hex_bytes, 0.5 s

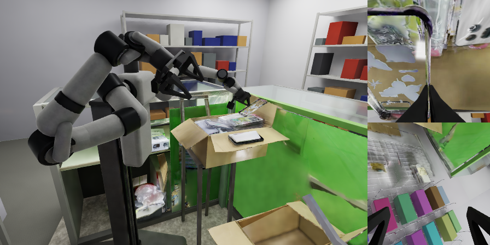R 29 92 546, 78 62 -11, 43 -40 81, 89. L 402 313 1179, 66 72 22, -30 -1 95, 2. Base. Camera 492, 0 34 94, 100 0 0

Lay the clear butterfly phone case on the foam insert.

80080080080080080003280081C7F57E68197D4FE8800800800
